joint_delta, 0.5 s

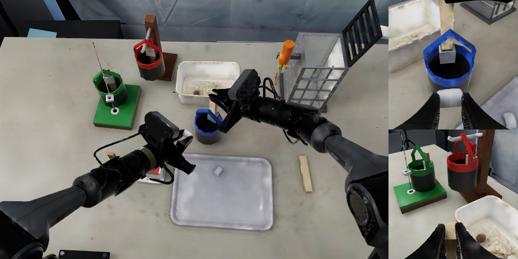R joints 19 112 -64 -69 -42 50, 424 -7 171, 48 81 -35, 86 -51 0, 9. L joints -32 92 -35 26 -20 -21, 332 66 120, 65 -54 -54, -63 -78 1, 20. Camera -3 4 850, 44 5 -90, 5 -100 -3

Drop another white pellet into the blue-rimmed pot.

R500500500500500500491 L502491505476482527495
